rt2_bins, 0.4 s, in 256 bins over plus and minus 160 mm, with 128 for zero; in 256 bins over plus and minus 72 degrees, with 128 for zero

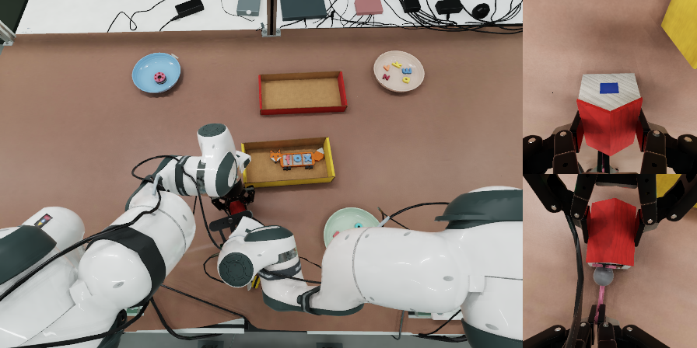R 84 109 31, 30 7 -95, 30 -95 2, 6. L 175 123 34, -36 -9 -93, 24 -97 1, 52. Camera -12 26 938, 33 2 -94, -1 -100 -2

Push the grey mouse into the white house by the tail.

0 132 127 129 128 128 128 255 128 128 128 128 128 128 221
